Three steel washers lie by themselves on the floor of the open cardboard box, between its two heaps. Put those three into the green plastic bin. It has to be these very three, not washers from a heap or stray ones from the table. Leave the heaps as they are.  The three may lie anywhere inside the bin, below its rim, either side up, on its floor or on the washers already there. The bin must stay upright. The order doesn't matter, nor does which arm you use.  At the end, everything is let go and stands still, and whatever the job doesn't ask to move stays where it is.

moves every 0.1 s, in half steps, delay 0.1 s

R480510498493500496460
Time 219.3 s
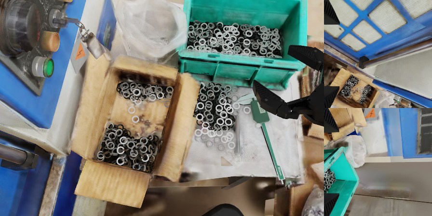C572 R552666332434527570573501569108e610683214 L440599234479580556593498538108e448572124

R460518494485502489460
R425520486478500484460
R404522486473500481460e473524710
R382518488470500476463e550450738
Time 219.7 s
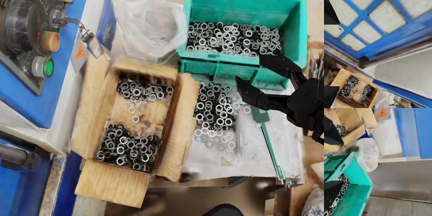C572 R540672329438543565574506567061e609685231 L440599234479580556593498538108e448572124

R374544481457500463473e597376762
R353566466441502454486e583328801
R351600455423506440495e525306823
R365642451409516425500e449314811
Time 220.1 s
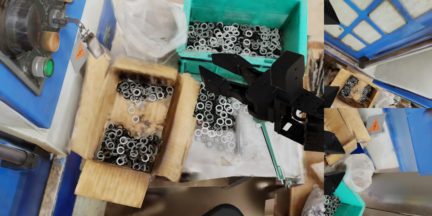C572 R514667328432547556568512572035e610679259 L440599234479580556593498538108e448572124

R393676460401524408500e378340770
R422700473401540401500e352348722
R434700483407550403500e334358678
R451700495421560412500e341394624
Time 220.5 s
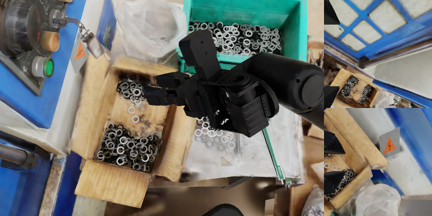C572 R490684320447579530575527560034e596665288 L440599234479580556593498538108e448572124

R461692502434566424500e348434575
R469668505461548450500e387470533
R470622503491516482500
R483578501
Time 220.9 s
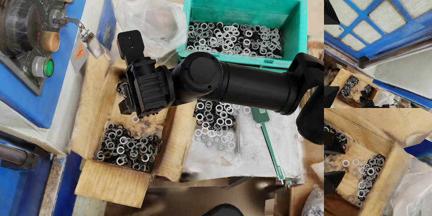C572 R483716321483597514595513528034e576657299 L440599234479580556593498538108e448572124

R489558494
R492530498e492494504
R499510497e496488507
R503498505
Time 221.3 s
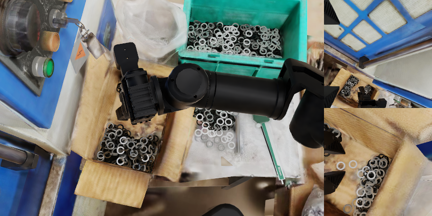C572 R481723320483598513595512528034e574659298 L440599234479580556593498538108e448572124

hold
hold
hold
R501504498495502494500
R501510496491504489500
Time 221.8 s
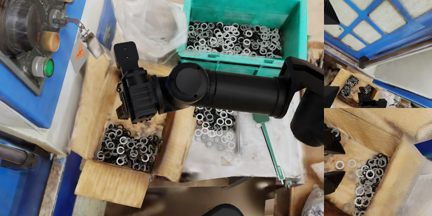C572 R482724320485598512596511527034e573658299 L440599234479580556593498538108e448572124

R499508497494504492500
R498508499494504494500e482478511
R499512496490506491500e477470514
R501506504497504491500
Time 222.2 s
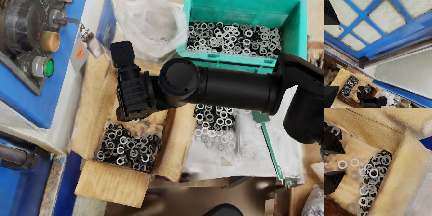C572 R482726319492599506597507522034e569656299 L440599234479580556593498538108e448572124

R500508500496502492500
R501512498494504492500
R501512498494504492500e481478508
R499512497495502494500e484472512
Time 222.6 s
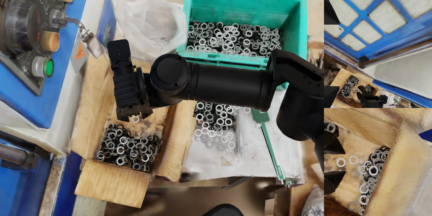C572 R482728318497600502598502520034e565653300 L440599234479580556593498538108e448572124

R501510504497502495500
R500512500
R498512499
R499514497e492484506
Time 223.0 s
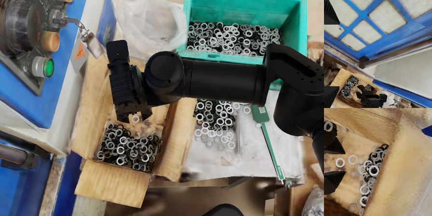C572 R482730319499600501598501519034e563650301 L440599234479580556593498538108e448572124

R501514498e491480508
R505508506
R503506505
R502508501
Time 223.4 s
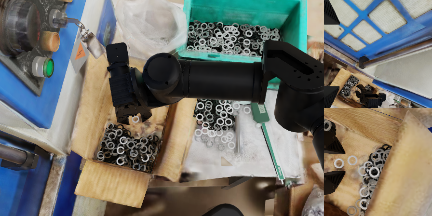C572 R482732318499600500598501519034e562648302 L440599234479580556593498538108e448572124

R500508500
R500510500e491486503
R500500500
R500500500500500500500
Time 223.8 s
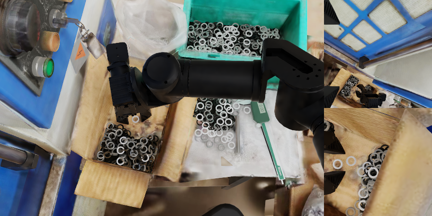C572 R481733318499600500598501519034e562647303 L440599234479580556593498538108e448572124

hold
hold
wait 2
R500502500500500500474
R500502500500500500474
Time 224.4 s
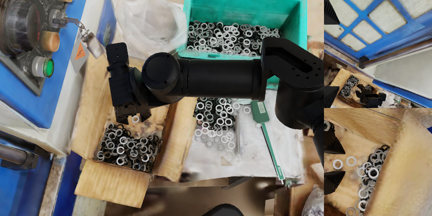C572 R481732318498600500598501519028e562646303 L440599234479580556593498538108e448572124

R501502498500500500482
R503498499500500500492
R503498499500500500492
R500498500500500500492
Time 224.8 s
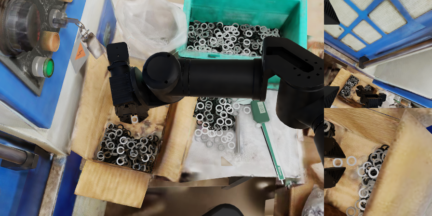C572 R482732318498600500598502519018e562646303 L440599234479580556593498538108e448572124

hold
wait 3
R500474500506500506490
R499448502512500514490
R505410504517498520490
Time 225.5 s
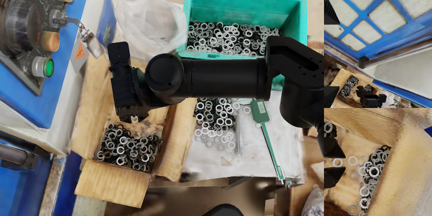C572 R482727318494600505598505518018e567644304 L440599234479580556593498538108e448572124

R510384507521496521490
R523366520517488518490
R535364528513484511490
R551374556518480510490
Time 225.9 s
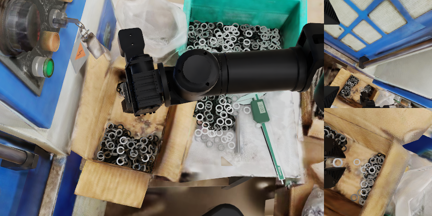C572 R487703322482597515596514526018e583637306 L440599234479580556593498538108e448572124

R560388567521474513490
R585424590517476505490
R596452600511476499490
R601470610508478496490
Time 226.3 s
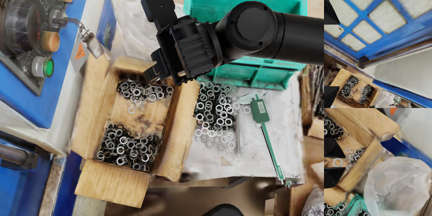C572 R502687337474595520587514548018e596627306 L440599234479580556593498538108e448572124

R601474612510478495490
R599488611508478494490
R596498613504480493490
R589526608503484490490
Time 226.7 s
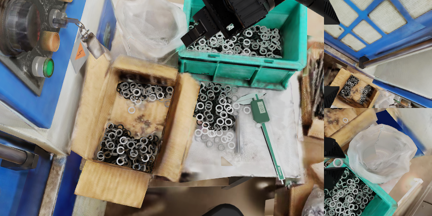C572 R523685360475595520577507563018e599622305 L440599234479580556593498538108e448572124

R573546599501484492490
R548592561495488490490
R532628539492492487490
R518640510492494487490
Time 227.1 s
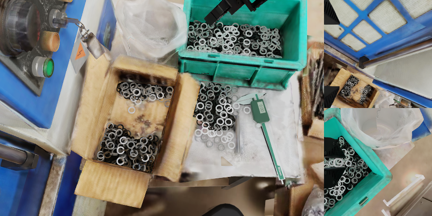C572 R534702375479596517572503570018e593624307 L440599234479580556593498538108e448572124

R507630498493496489490
R508602496494498492490
R506576495494498492490
R504536499
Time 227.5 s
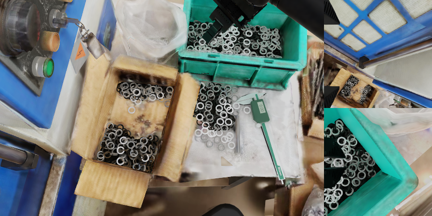C572 R535723375485598513570502571018e586630308 L440599234479580556593498538108e448572124

R501512498
hold
hold
hold
R500498500500500500517
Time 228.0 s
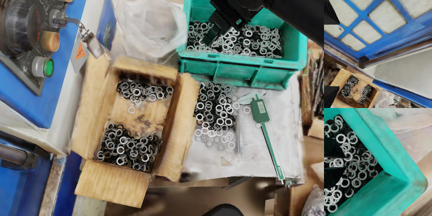C572 R535724375486598512570502571018e584631308 L440599234479580556593498538108e448572124

R500496500500500500517
R498474499501500503513
R498454499503500505506
R499418502506502506500
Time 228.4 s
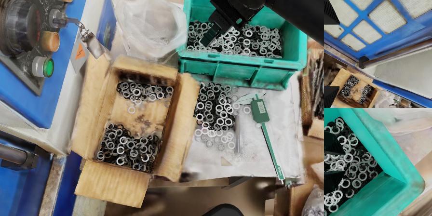C572 R535720375484598513570502571033e587629308 L440599234479580556593498538108e448572124

R500394500506504508500
R490374497507506511500
R488368492507506511500
R461386464505512512500
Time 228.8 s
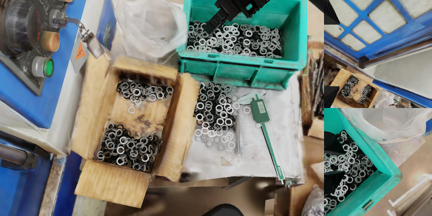C572 R534697373479596517573504569034e594624307 L440599234479580556593498538108e448572124

R441408441504518514500
R422444414498524512500
R416470400494528511500
R411502390491530508500
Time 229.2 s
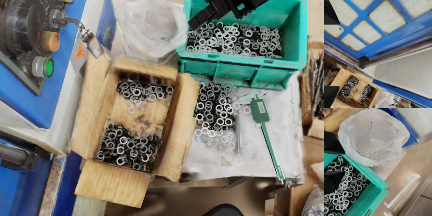C572 R518682359473594522583511555034e598623306 L440599234479580556593498538108e448572124

R414518395490528505500
R412524401490528505500
R408528401490528505500
R411548403487528502500
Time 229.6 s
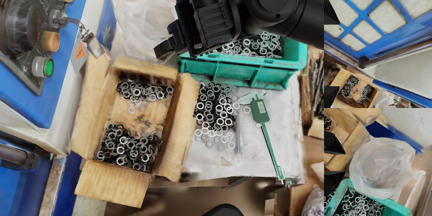C572 R500686340475594523593518532034e595629306 L440599234479580556593498538108e448572124

R415564410484530499500
R431594432481526494500
R445614449482522490500
R463618471489518494500
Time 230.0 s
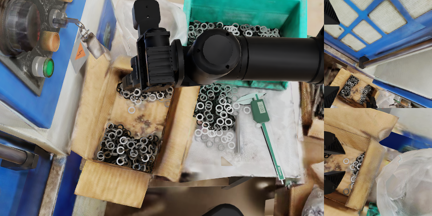C572 R485703327481597516598517509034e582638306 L440599234479580556593498538108e448572124

R467608477496512501500
R481584488497508501500
R485562487497504501500
R493530496
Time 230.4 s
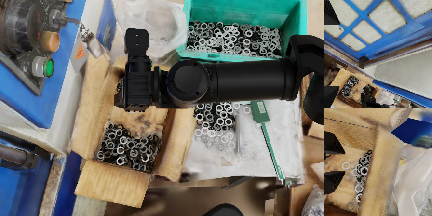C572 R479720325481597516598519503034e575646304 L440599234479580556593498538108e448572124

R499512496
hold
hold
R501506498495502494500
R501512498489506488500
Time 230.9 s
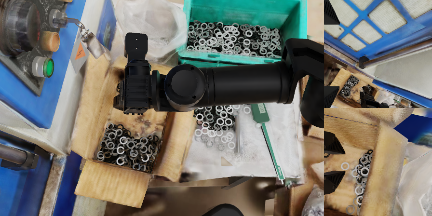C572 R480722324483597514599517501034e572647304 L440599234479580556593498538108e448572124

R499518497485508482500
R498522499481510479500
R498528499485508482500
R497532501488506486500e449488494
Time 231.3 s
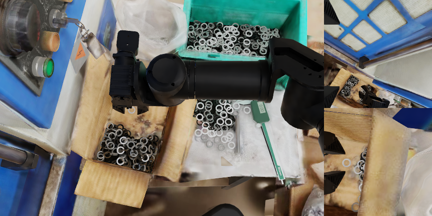C572 R479727323496600503600504494034e564647303 L440599234479580556593498538108e448572124

R502528501494504492500e469488499
R500518506
R501514503
R502512501
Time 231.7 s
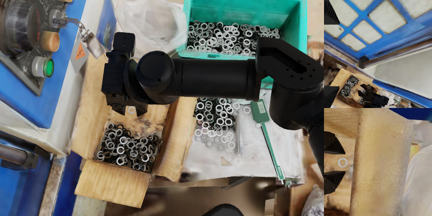C572 R479731323499600500600501492034e559646302 L440599234479580556593498538108e448572124

R503508499
R501504498
hold
hold
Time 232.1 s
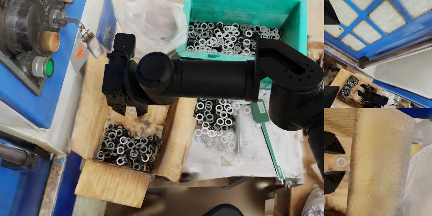C572 R479732323500600500600500492034e558646302 L440599234479580556593498538108e448572124

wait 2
R501500498500500500475
R500500500500500500475
R500500500500500500482
R500500500500500500491
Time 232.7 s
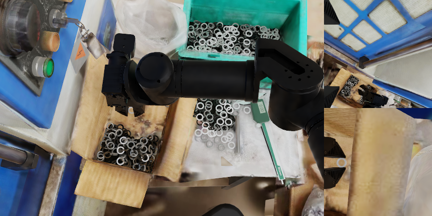C572 R479732323500600500600500492019e558646302 L440599234479580556593498538108e448572124

R500500500500500500491
R500500500500500500490
hold
hold
hold
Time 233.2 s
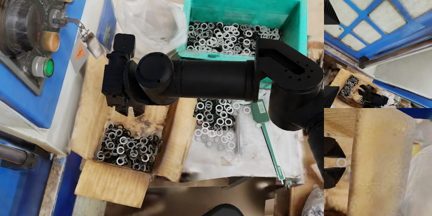C572 R479732323500600500600500492019e561646303 L440599234479580556593498538108e448572124

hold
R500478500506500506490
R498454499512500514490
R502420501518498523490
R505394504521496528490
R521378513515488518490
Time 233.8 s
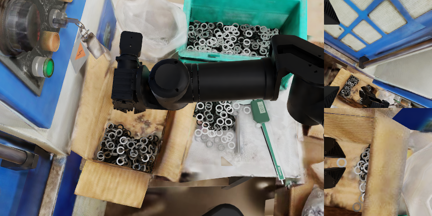C572 R480718323486598512599515494019e571642305 L440599234479580556593498538108e448572124

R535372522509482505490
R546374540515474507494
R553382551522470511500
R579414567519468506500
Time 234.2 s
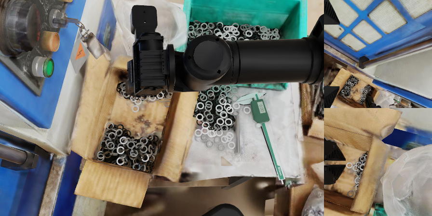C572 R489695329478596518597519515008e584634307 L440599234479580556593498538108e448572124

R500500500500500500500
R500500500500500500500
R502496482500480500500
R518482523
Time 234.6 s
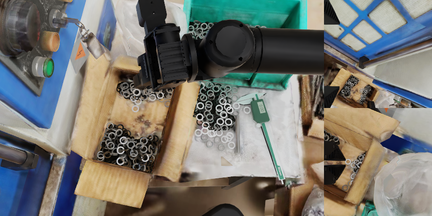C572 R493691332476595519595520523008e589631307 L440599234479580556593498538108e448572124

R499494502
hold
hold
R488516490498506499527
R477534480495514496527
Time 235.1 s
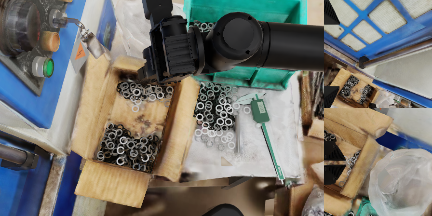C572 R492691332476595520596520520014e589631307 L440599234479580556593498538108e448572124

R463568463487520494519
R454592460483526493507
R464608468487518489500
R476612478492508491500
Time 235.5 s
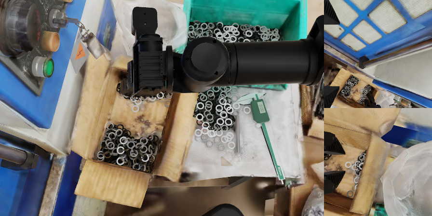C572 R484708325483598514599516505033e579637307 L440599234479580556593498538108e448572124

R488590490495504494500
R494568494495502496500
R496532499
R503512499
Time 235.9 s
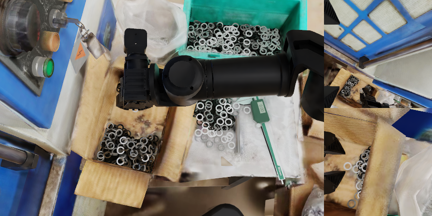C572 R482722324486598511599514502033e573643305 L440599234479580556593498538108e448572124

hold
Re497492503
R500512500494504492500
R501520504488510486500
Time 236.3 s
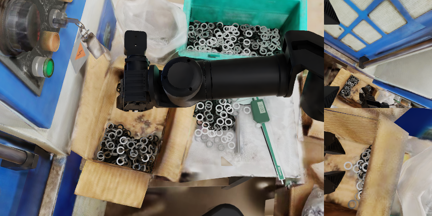C572 R482723324489599510599511501033e570643305 L440599234479580556593498538108e448572124

R497534503486512483500
R501542504485512482500
R500538500491506489500
R499530502
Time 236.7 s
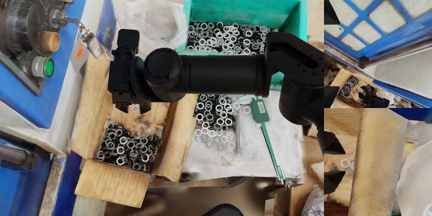C572 R482729325500600501600501493033e562644304 L440599234479580556593498538108e448572124

R501522498
R502516501
R500508500
R501504498
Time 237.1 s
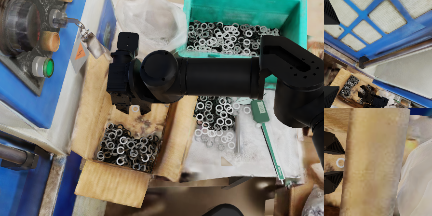C572 R482732324500600501600500493033e560645303 L440599234479580556593498538108e448572124

hold
hold
R500502500500502500475
R500502500500502500475
R500502500500500500482
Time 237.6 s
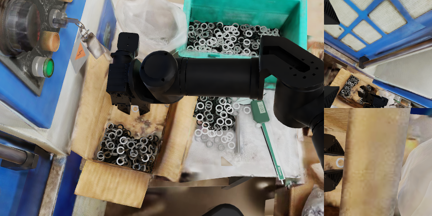C572 R482732325500600501600500492018e560645303 L440599234479580556593498538108e448572124

R501502498500500500492
R501502498500500500492
R501502498498500499492
hold
hold
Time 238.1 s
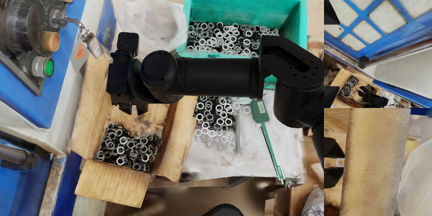C572 R482732324500600501600500493018e561645303 L440599234479580556593498538108e448572124

hold
hold
R500476500506500506490
R501450498510500514490
R503408503515498519490
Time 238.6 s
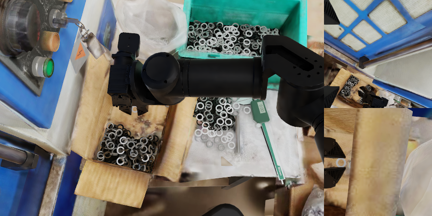C572 R482728323496600504600505493018e565643304 L440599234479580556593498538108e448572124

R503378509520494523490
R514362521519484519490
R530360531519476514490
R552372554521470513490
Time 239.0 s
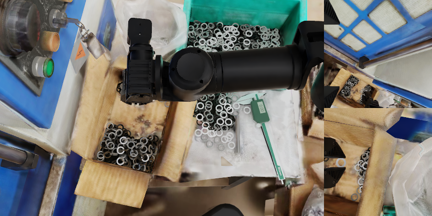C572 R485703327482597515598517506018e581635307 L440599234479580556593498538108e448572124

R571388567522464511490
R595422583518466502490
R608448589516466497490
R615468595513468494490
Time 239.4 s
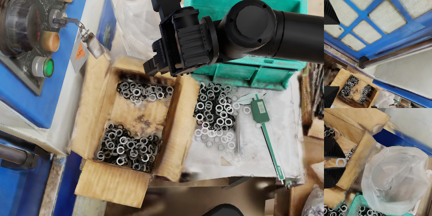C572 R503688340474594520591517537018e597625305 L440599234479580556593498538108e448572124

R617472600513470494490
R613484601511470493490
R612494603509472492490
R601520599505474491490e481502508
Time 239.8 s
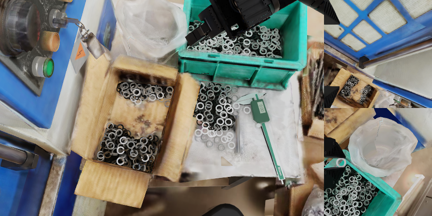C572 R526687360474594520580509560018e603621304 L440599234479580556593498538108e448572124

R589542596502478488490e469506511
R555590559495484488490
R536624539495488488490
R517638512494492487490
